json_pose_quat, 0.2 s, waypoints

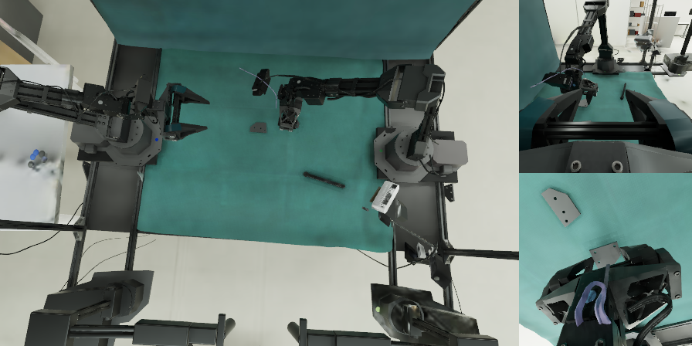R 103 -68 38, -2 -3 -100, 99 -15 -1, 53. L 0 181 278, -1 -100 -6, -100 1 1, 65. Camera -313 13 1048, 21 1 -98, 6 -100 0
{"right": {"position": [0.103, -0.068, 0.038], "rotation": [0.004, 0.760, 0.650, -0.016], "gripper": 0.053}, "left": {"position": [0.000, 0.181, 0.278], "rotation": [0.490, 0.514, -0.513, 0.482], "gripper": 0.065}}

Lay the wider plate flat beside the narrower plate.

{"right": {"position": [0.092, -0.053, 0.035], "rotation": [-0.001, 0.737, 0.676, -0.008], "gripper": 0.036}, "left": {"position": [0.000, 0.181, 0.279], "rotation": [0.491, 0.514, -0.513, 0.482]}}
